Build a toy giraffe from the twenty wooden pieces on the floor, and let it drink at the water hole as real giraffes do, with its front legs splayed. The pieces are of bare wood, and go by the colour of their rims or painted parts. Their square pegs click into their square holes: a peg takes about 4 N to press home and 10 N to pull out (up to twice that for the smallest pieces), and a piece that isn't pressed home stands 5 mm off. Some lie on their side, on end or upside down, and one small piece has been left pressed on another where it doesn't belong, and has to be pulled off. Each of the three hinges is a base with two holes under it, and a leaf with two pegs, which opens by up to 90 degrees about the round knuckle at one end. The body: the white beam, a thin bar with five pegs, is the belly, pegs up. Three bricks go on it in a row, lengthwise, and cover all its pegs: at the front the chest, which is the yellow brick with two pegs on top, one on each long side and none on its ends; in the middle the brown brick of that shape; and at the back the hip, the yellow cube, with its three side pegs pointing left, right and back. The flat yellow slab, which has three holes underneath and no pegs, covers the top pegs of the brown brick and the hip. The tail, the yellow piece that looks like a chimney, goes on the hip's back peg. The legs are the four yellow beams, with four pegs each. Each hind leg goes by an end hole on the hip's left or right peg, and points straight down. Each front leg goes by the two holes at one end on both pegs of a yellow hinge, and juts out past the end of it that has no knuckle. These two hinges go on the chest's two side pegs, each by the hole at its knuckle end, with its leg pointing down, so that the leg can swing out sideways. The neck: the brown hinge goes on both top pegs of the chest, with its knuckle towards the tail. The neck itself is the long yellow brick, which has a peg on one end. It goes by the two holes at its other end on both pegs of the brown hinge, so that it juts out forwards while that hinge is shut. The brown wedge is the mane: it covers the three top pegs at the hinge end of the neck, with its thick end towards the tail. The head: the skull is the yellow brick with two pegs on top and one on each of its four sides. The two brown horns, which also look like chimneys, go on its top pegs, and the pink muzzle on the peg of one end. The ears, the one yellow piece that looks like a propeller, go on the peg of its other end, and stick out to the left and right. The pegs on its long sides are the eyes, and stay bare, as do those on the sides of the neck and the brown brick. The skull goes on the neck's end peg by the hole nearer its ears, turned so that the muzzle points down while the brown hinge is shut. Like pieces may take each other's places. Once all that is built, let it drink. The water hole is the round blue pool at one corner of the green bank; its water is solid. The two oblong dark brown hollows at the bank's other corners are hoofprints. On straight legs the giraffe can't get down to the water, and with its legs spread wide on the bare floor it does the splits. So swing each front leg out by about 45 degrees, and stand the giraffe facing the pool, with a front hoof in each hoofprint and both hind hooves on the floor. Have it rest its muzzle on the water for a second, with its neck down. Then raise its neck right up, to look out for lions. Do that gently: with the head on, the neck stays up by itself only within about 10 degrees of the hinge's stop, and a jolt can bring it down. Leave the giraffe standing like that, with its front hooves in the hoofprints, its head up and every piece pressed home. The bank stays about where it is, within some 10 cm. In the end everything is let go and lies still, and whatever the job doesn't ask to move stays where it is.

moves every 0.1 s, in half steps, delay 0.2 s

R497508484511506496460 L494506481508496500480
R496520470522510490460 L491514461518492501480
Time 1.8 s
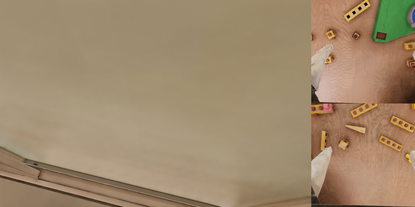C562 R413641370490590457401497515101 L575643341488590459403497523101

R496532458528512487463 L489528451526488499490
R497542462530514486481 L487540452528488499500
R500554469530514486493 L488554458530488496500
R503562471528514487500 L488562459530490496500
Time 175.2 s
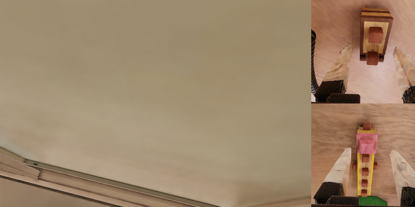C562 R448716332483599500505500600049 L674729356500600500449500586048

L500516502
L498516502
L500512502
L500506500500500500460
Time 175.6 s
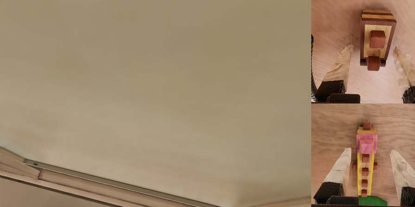C562 R448716332483599500505500600049 L674731356500600500449500586048

L500502500500500498460
L500502500502498498466
L500502500500500500469
L500502500500500500469
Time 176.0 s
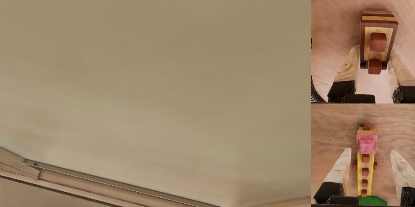C562 R448716332483599500505500600049 L674732356500600500449500586031

L498502502502500500469
hold
hold
hold
hold
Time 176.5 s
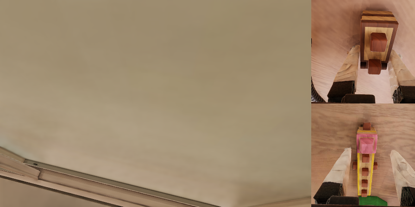C562 R448716332483599500505500600049 L674732356500600500449500586031

L502480500
L504460499
L492446514506500499490
L486442525512500498490
L457464555529502503490
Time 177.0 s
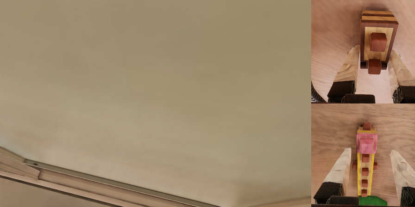C562 R448716332483599500505500600049 L673730358500600503450498587031

L439486577540504507490
L427490585545504510490
L421488588545504512490
L424480592545502512490
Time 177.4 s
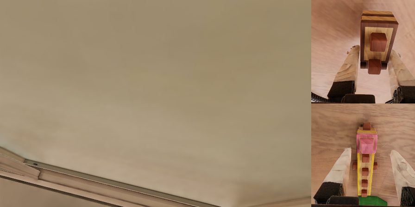C562 R448716332483599500505500600049 L665724371500597525453478586031

L426480595547502513490
L424476596547502513490
L424472594546502516490
L424458592548504519490
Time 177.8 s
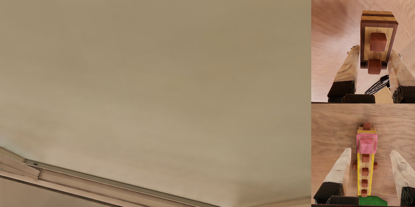C562 R448716332483599500505500600049 L651721389495583556460448575031

L427448587548506519490
L422448572547508522490
L420450560547512524490
L412468521540524529490
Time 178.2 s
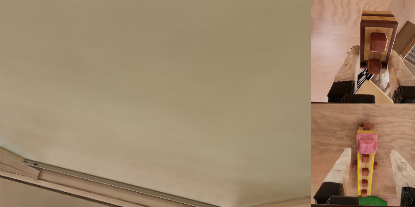C562 R448716332483599500505500600049 L637713406491559581472421555031

L406484487533534533490
L402490466527542536490
L403490459523544536490
L405482459519544537490
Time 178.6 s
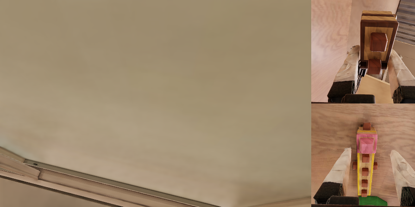C562 R448716332483599500505500600049 L620707411501532595498405532031

L409478460517546535490
L415490457509546537490
L418508454502546540490
L416520453496546542490
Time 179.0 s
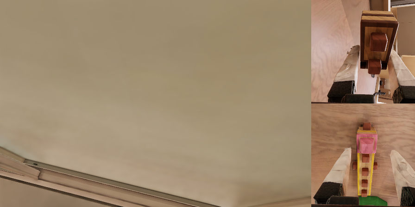C562 R448716332483599500505500600049 L603704404527521594530405513031

L411526452492544542490
L402524453488542545490
L395520453486540545490
L386514458484536546490
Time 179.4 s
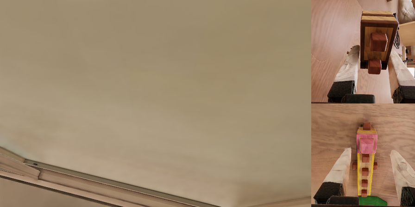C562 R448716332483599500505500600049 L587707396550533580557418499031

L383514461482532544490
L381522474480524543490
L381532484479518541490
L382530490477514541490
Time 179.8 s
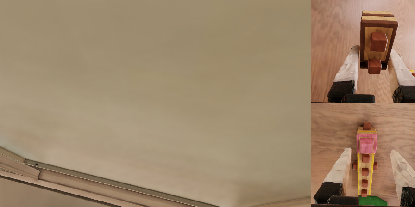C562 R448716332483599500505500600049 L566710389556557560577437489031

L380526492477512539490
L381512496480510536490
L380506498480508536490
L380498498478508535490
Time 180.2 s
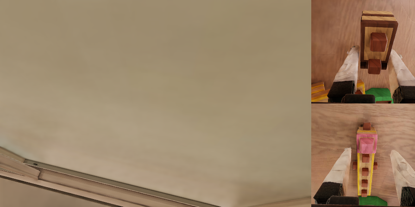C562 R448716332483599500505500600049 L543716386543580543590458487031

L380492500478506533490
L380486502477504531490
L380484500475502529490
L380482502475502529490
